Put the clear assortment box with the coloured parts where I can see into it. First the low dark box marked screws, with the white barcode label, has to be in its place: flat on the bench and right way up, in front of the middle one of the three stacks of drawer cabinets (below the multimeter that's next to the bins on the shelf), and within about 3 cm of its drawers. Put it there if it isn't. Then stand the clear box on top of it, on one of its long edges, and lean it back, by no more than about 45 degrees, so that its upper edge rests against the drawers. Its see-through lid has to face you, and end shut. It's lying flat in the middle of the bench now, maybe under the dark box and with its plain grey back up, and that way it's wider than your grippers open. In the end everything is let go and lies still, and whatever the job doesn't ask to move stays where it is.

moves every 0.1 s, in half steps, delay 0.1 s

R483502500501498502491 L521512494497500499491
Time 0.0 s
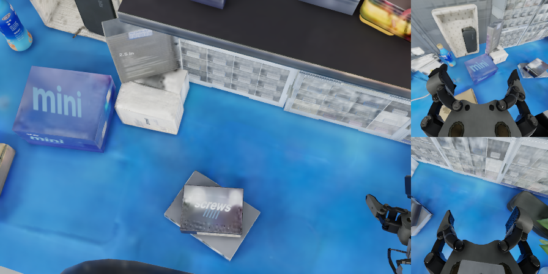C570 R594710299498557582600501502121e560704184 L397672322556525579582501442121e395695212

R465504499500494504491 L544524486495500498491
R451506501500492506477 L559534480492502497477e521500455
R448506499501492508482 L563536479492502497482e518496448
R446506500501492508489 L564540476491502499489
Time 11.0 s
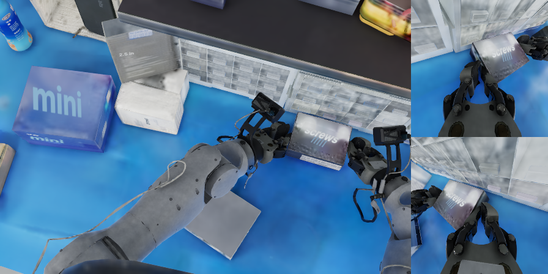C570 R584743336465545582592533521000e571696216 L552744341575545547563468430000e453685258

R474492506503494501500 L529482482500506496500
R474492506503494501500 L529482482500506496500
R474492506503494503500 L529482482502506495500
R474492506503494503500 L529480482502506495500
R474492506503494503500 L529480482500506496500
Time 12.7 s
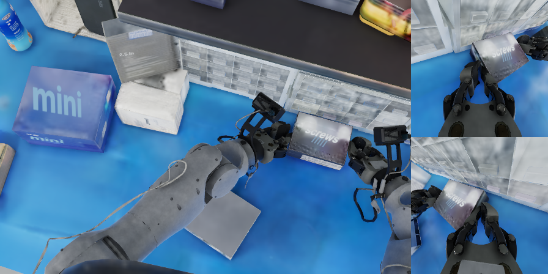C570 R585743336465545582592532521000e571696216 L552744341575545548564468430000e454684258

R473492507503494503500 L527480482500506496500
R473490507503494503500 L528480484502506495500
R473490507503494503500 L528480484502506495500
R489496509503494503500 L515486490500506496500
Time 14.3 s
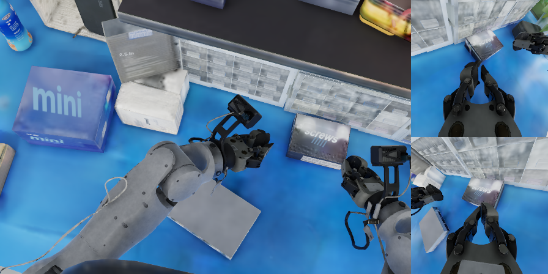C570 R574728319469547583592536514000e565703193 L536728328581546536554464424000e431697248

R438504454496506501500 L435504477496506501500
R438504454497506503500 L433506478496506501500
R438504454497504503500 L435504479497506503500
R438504454497504503500 L433506479497506503500
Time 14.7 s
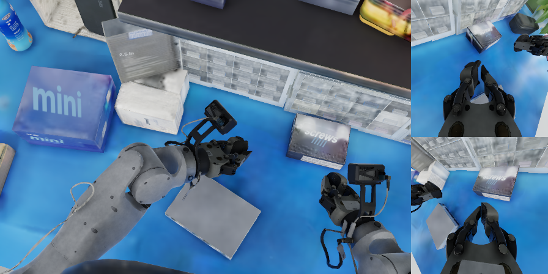C570 R562729310473548583593537509000e557704182 L523728324582548530550463422000e420698244

R439504456497506503500 L435502477498508501500
R436504455497506503500 L433506478497506503500
R436504455497506503500 L435506479497506503500
R438504454497506503500 L435506479496506501500
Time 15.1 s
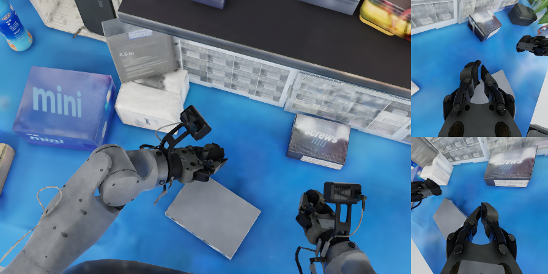C570 R551730301476550583592538504000e549704172 L510729319583549525547462420000e410698240

R438506454497506503500 L433510479496506501500e462496475
R439506456496506501500 L435510477497506503500e464496474
R442512457497506503500 L440516479497506503500
R448516463497504503500 L447520481498506501500
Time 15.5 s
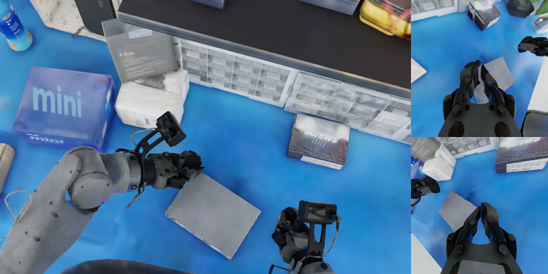C570 R539731293480551584592539499000e540700162 L498730315584550520543461419000e403697236

R459520467497504503500 L456520483496504501500
R468514474e471484475 L464518486
R475512480498504501500 L472514490499502503500
R481510486 L478514489
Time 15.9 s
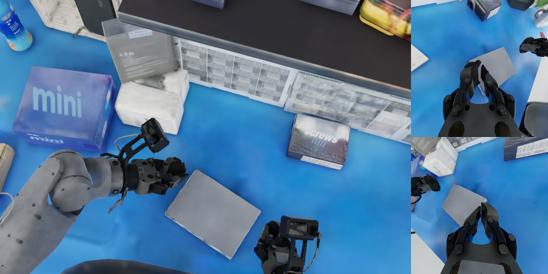C570 R531734287481552583592539496000e534697156 L490733312584551517541460418000e397695234

R485510489 L486512493498502501500
R490512491 L488514492
R491512493498502501500 L487512494
R493510492 L489512494500502500500
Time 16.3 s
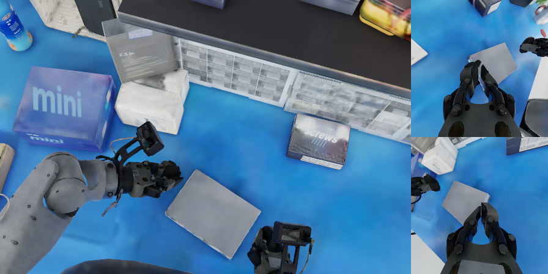C570 R529736285482552584592540495000e532695154 L487735311584552516540459418000e396695233

R493510492 L489512494
R493512492 L487512494
R493508494 L490508497499502503500
R497504497 L495506498
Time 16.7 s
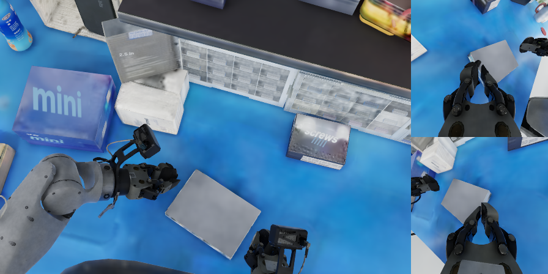C570 R527738283483552583592540494000e531694153 L485736310584551515540459418000e395695232

hold
hold
hold
R497524497496504500500 L499532498497504499500
R491548495493506499500 L501560497494506496500
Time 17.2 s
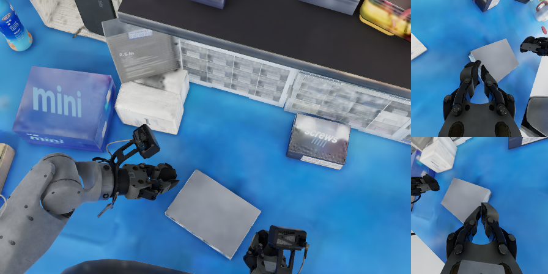C570 R527739283483553583592540493000e531694153 L485738310584552514539459417000e395695233

R485548500496504500500 L507558495495502498500
R485536506 L512538493
R484518513 L521516487
R479506517 L526504483
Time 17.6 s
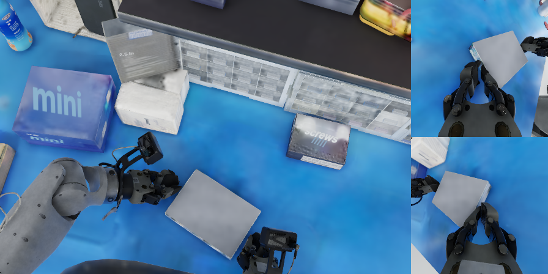C570 R524747283485555582592539490000e529695154 L486747309585551511537457418000e398696234

R482498514 L521500487e497500499
R481498507 L517500484e496498501
R477498507 L518500480
R476498505 L520498479
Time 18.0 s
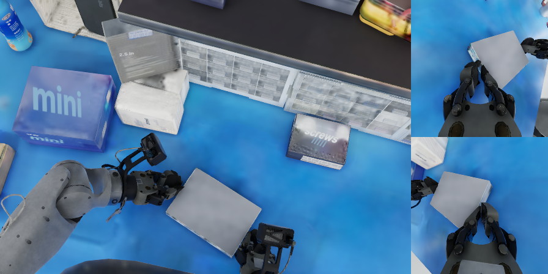C570 R524748285488555582592537489000e528696156 L488748309584552513539458418000e398696234

R476484499494496507500 L519486473492504501500
R464468502489492511500e490502508 L514472471486502503500
R470452506483492516500 L519460473479500506500
R480442510475492519500 L528452474471498508500
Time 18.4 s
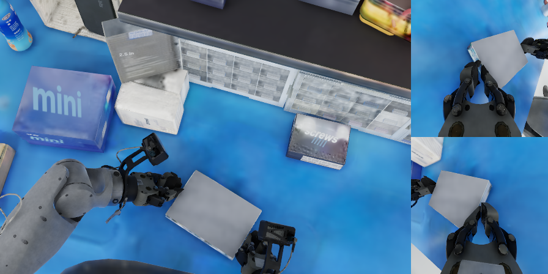C570 R524746283486562577591538486000e527696157 L487746307581557510543454422000e397695234

R492442512474492521500 L538450476471498508500
R498448512477490522500 L543454474471498508500
R502456510474492521500 L546460470469500508500
R502458510474492521500 L546462470471500508500
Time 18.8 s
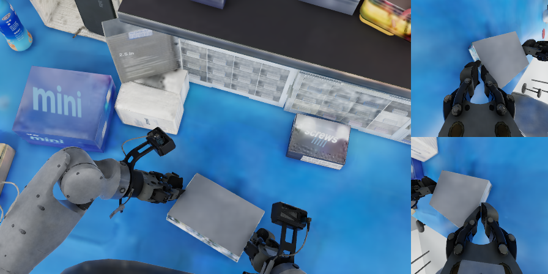C570 R527740282475576560587545479000e530701168 L489741305573568500554443437000e399695239

R503460512476492521500 L547466472471500508500
R502466510474492521500e644520567 L546468469468500506500
R501470508474490521500e729498559 L546470469466498507500e517484552
R510480494471482514500 L549472461466500507500e512478558
